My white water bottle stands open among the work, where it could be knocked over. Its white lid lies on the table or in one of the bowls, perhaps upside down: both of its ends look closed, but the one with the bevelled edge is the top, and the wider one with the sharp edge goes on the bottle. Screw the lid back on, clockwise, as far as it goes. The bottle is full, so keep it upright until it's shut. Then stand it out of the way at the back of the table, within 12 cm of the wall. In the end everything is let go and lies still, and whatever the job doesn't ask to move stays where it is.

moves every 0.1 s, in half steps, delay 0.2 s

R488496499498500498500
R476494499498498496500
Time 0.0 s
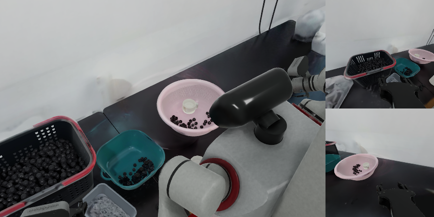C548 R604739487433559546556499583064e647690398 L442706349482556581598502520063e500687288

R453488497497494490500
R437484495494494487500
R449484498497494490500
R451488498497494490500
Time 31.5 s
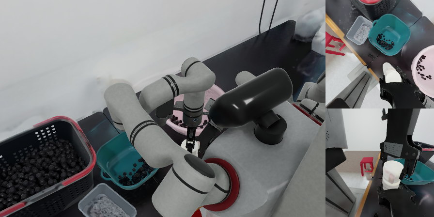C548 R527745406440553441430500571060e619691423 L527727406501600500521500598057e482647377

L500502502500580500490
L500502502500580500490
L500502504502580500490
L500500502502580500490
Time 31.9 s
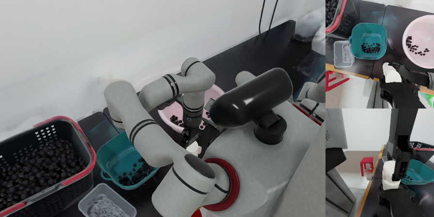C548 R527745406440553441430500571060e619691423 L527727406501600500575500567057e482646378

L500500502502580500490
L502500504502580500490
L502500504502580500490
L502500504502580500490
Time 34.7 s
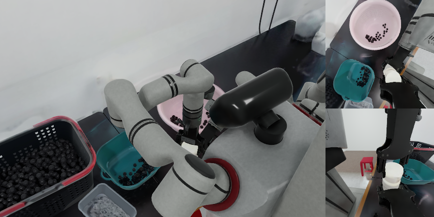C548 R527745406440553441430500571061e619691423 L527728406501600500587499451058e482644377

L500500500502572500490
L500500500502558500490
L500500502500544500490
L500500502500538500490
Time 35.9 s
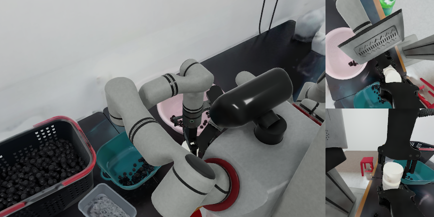C548 R527745406440553441430500571061e619691423 L527728406501600500523500403058e482643378

L500500500500520500490
L500500500500500500490
L500500500500500500490
hold
hold
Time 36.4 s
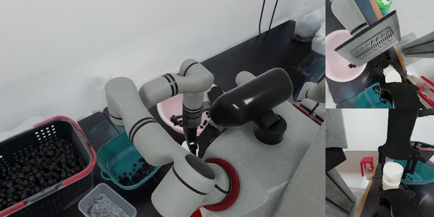C548 R527745406440553441430500571061e619691423 L527728406501600500518500402058e482643378

hold
hold
L500500500500506500490
L500500500500512500490
L500500500500514500490
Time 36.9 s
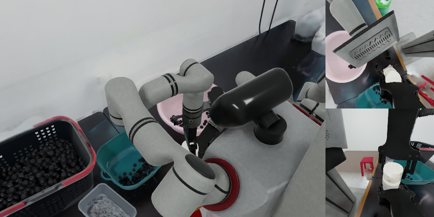C548 R527745406440553441430500571061e619691423 L527728406501600500515500401058e482643378

L500500500500514500490
L500500500500500500490
L500500500500500500490
hold
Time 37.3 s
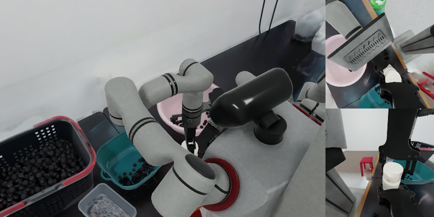C548 R527745406439553441430500572061e619691423 L527728406501600500508500400058e482643378

hold
L500500500500500500514
L500500500500500500506
L500500500500500500505
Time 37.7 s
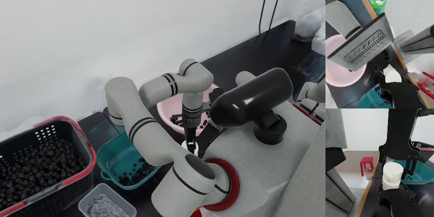C548 R527745406439553441430500571061e619691423 L527728406501600500508500400058e482643378

hold
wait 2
L500484500
L500468500
L500444502
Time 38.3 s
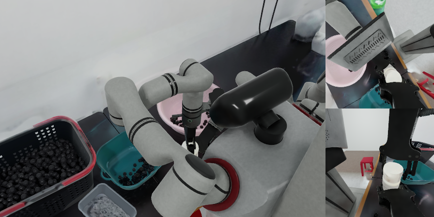C548 R527745406440553441430500571061e619691423 L527728406501600500507500400062e482642378

L502432500
L469422508
L435418512
L418414518
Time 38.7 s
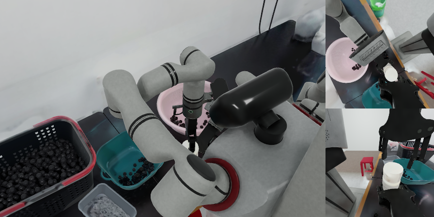C548 R527745406440553441430500571061e619691423 L526717407501600500507500400062e481636377

L421416515
L421414515
L423414515
L457450509
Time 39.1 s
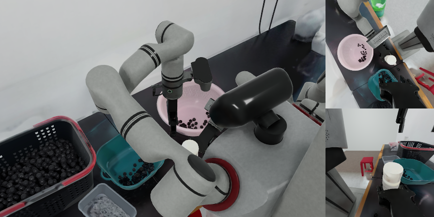C548 R527745406440553441430500571061e619691423 L510700410501600500506500400062e475627372

L488484501
hold
hold
hold
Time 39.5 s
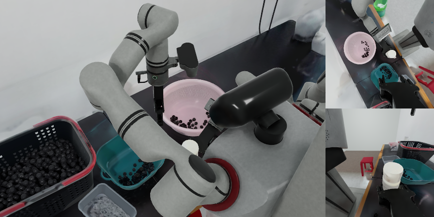C548 R527745406440553441430500571061e619690424 L502691412501600501508500400062e474622370

R500482514e501492512
R497434545498502500490e504472538
R494374571e506448566
R493336573e507430578
R500344554502496504490e506428570
R504392530504496504490e503448546
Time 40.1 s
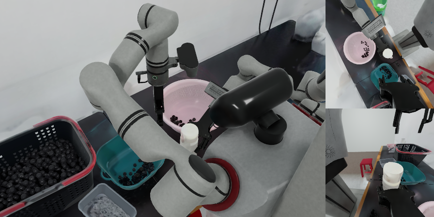C548 R527729415439553441431502573061e619685432 L502691411501600500508500400062e474622370

R503452512e502476518
R502486502
R498492500
R498492500
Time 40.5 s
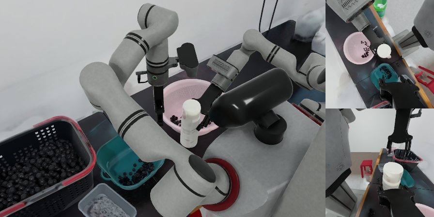C548 R528712421440554441430500571061e620676440 L502691411501600500508500400062e474622370

R498492500
R498492500
R498492500
R498492500
R498494498
R498496498
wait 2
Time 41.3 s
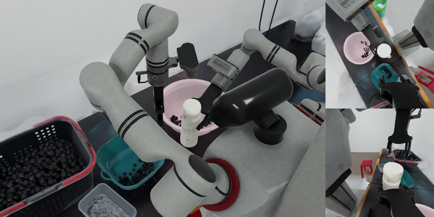C548 R528712421440553441430500571061e620676440 L502691411501600500508500400062e474622370

R493498509500502500490e496500500
R476500535502512502490e492502501
R454504572506526503490e488506497
R436504610506540503490e483510496
R428500643507552505490e477510495
R433500669509560507490e475514491
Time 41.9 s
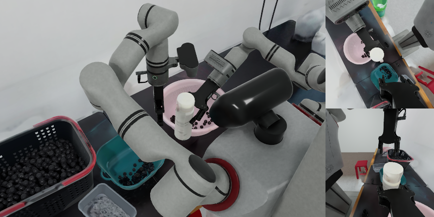C548 R521712431432554451440497580061e618676440 L502691411501600500508500400062e474622370

R446500692507566507490e471514489
R464504706503570508490e465514490
R487508711501574508490e462514488
R514518706499574506490e462514486
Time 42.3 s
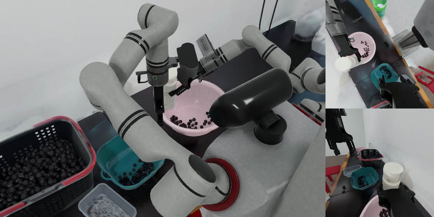C548 R509711469415552488481492598061e613679438 L502691411501600500508500400062e474622370

R539530691498572504490e462514484
R554544667496568502490e462514482
R565556639494562503490e462512482
R571566610494556501490e463510480
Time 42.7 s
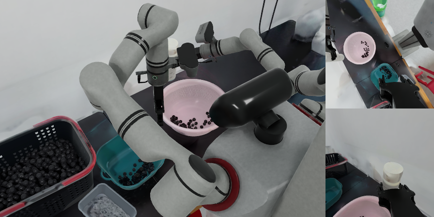C548 R514716510419548533535494593061e605681435 L502691411501600500508500400062e474622370

R570570582494550499490e465510480
R561570555496542496490e470508481
R550566534496534496490e472506483
R541558519498526496490e476504485
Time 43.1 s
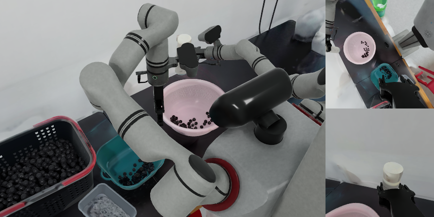C548 R529729532438550560569500572061e598684432 L502691411501600500508500400062e474622370

R529546511498520496490e480502488
R519532506500512496490e485500494
R508516503502506496490e492500497
R502504504e496500498
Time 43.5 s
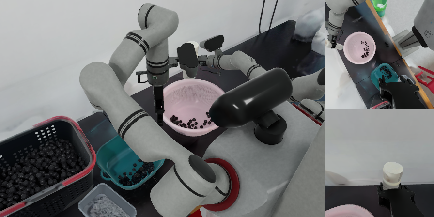C548 R537741536450553568581501558061e594685429 L502691411501600500508500400062e474622370

hold
R500496504
R502496504
R502496504
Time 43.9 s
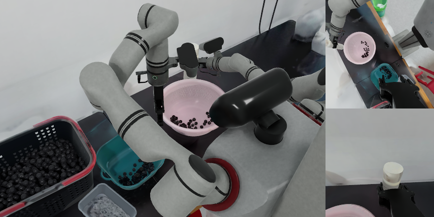C548 R538743536452554569582501557061e593685428 L502691411501600500508500400062e474622370

R500496504
R500496502
R502498502
hold
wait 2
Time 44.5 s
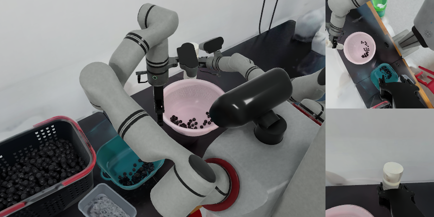C548 R538742536452553570582500557061e593685428 L502691411501600500508500400062e474622370

R502504502
R502508502
R502508502
R500506502
R500506502
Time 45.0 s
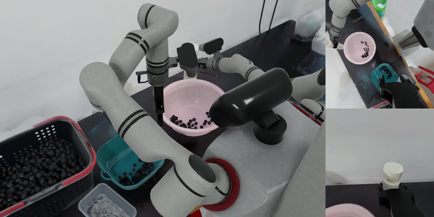C548 R538744536452554570582500557061e593685429 L502691411501600500508500400062e474622370

R498506502
R498506504
R500508500
R500500500
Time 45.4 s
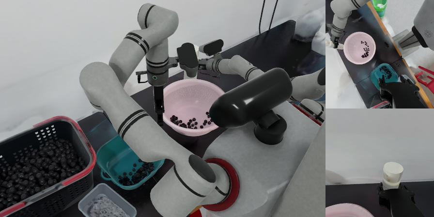C548 R538745536452553570583500556061e593684429 L502691411501600500508500400062e474622370

R500500500
hold
hold
hold
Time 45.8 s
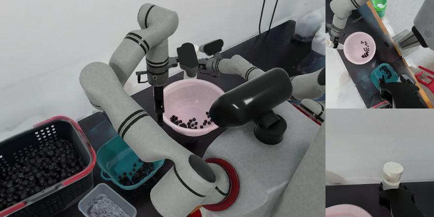C548 R538745537452553570583500556061e593684430 L502691411501600500508500400062e474622370

hold
R500502498500500500514
hold
hold
R500504498
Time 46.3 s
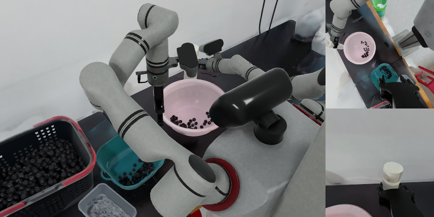C548 R538745537452553570583500556062e593683430 L502691411501600500508500400062e474622370

R500504498
R500504498
R503494492
R508484485
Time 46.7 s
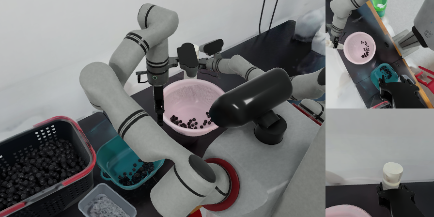C548 R538745537452553570583500556063e593684430 L502691411501600500508500400062e474622370

R519480472
R524480461
R532462448
R539448435
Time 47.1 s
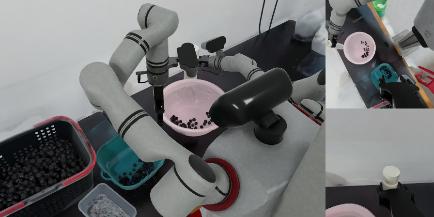C548 R540739535452552571583500556063e594688424 L502691411501600500508500400062e474622370

R525474457e520524463
R510506481e521510489
R507512495
R506504501
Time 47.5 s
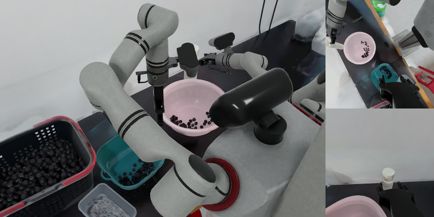C548 R545730526452552570583500556063e595693416 L502691411501600500508500400062e474622370

R502504500
R502504498
R502504498
R502504498
R502504498
R502504498
R502504498
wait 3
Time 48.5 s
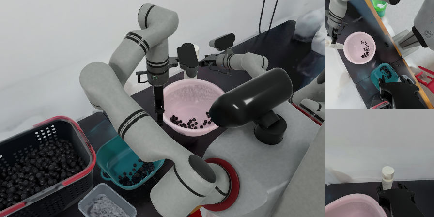C548 R546731526452553570583500556063e596694416 L502691411501600500508500400062e474622370

hold
hold
hold
hold
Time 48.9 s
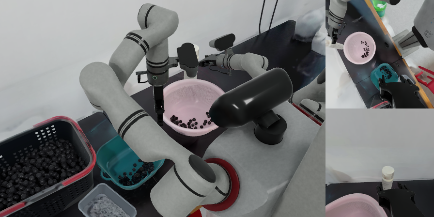C548 R546731526452553570583500556063e596694415 L502691411501600500508500400062e474622370

hold
hold
hold
hold
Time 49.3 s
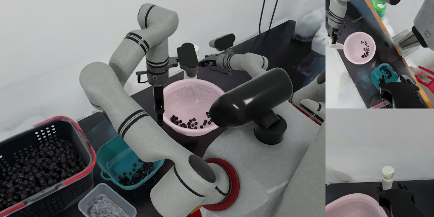C548 R546731526452553570583500556063e596694415 L502691411501600500508500400062e474622370

hold
hold
hold
hold
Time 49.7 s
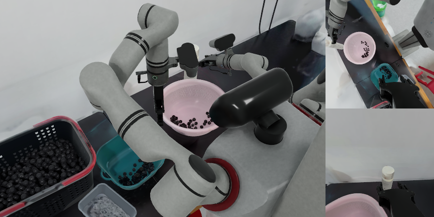C548 R546731526452553570583500556063e596694415 L502691411501600500508500400062e474622370

done
